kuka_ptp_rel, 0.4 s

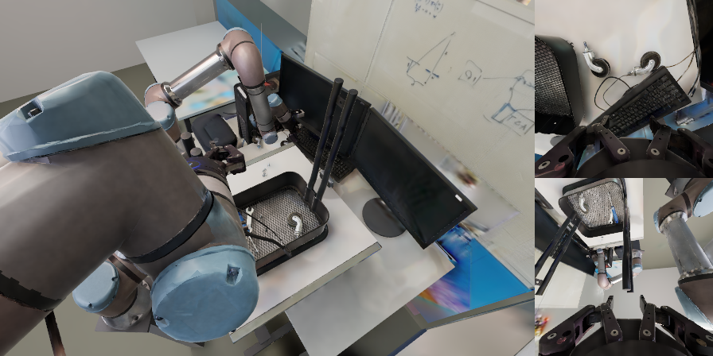R joints 56 -92 60 -2 -57 -159, 313 -197 590, -27 85 -46, -95 -30 0, 55. L joints 109 -26 105 -199 -100 22, 614 624 -209, 53 -2 -85, 8 100 3, 80. Camera 438 -502 941, -1 58 -81, 100 2 0

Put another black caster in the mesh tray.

R: GRIP(54.8)
L: PTP_REL {A1 6.29, A2 7.50, A3 -0.76, A4 -8.72, A5 -1.78, A6 3.39}
